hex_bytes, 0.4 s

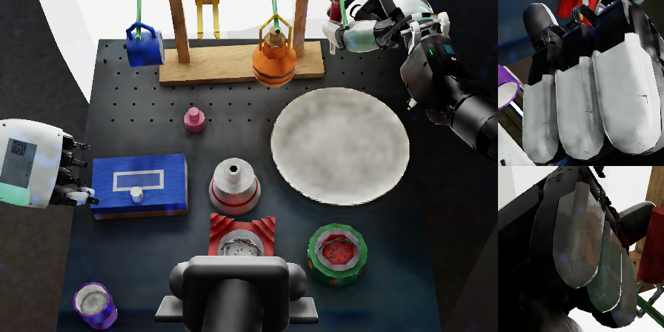R 109 725 639, -93 27 26, -28 -1 -96, 12, tips 23 87 74, 26 53 79, 22 75 6, 41 72 -3, 58 70 -12. L -256 747 387, 4 100 -5, 99 -5 -15, 74, tips 24 -120 80, 27 -23 89, 13 -78 8, 31 -76 -3, 47 -74 -13. Camera 859, -1 87 48, 100 1 0

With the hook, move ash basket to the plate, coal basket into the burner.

7FC8F47A38057FB7FCF97800800800800800800800800800800800800800800800800800800800800800264800800800800800800800800800800800800800800800
